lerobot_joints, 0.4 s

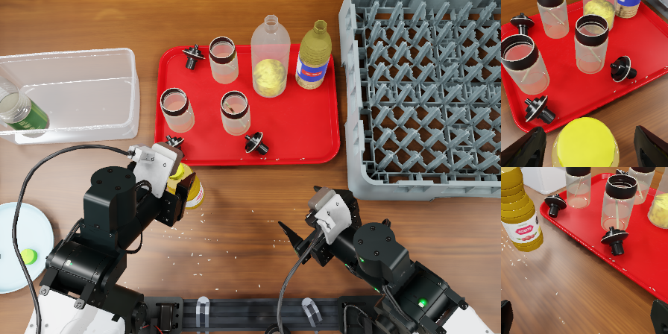R joints 44 24 13 -14 1 -1, 180 -75 149, 65 63 -43, 70 -72 0, 90. L joints -17 39 32 -28 6 4, 240 147 187, 72 -37 -58, -45 -90 2, 60. Camera 18 5 889, 31 1 -95, -1 -100 -2
{"right_j1.pos": 43.5, "right_j2.pos": 23.6, "right_j3.pos": 13.0, "right_j4.pos": -14.1, "right_j5.pos": 0.6, "right_j6.pos": -0.6, "right_grip.pos": 95, "left_j1.pos": -17.0, "left_j2.pos": 39.3, "left_j3.pos": 31.7, "left_j4.pos": -28.3, "left_j5.pos": 6.0, "left_j6.pos": 4.3, "left_grip.pos": 64}

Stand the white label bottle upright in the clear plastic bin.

{"right_j1.pos": 43.5, "right_j2.pos": 23.6, "right_j3.pos": 13.0, "right_j4.pos": -14.1, "right_j5.pos": 0.6, "right_j6.pos": -0.6, "right_grip.pos": 95, "left_j1.pos": -17.9, "left_j2.pos": 39.7, "left_j3.pos": 31.3, "left_j4.pos": -26.9, "left_j5.pos": 4.5, "left_j6.pos": 3.9, "left_grip.pos": 64}
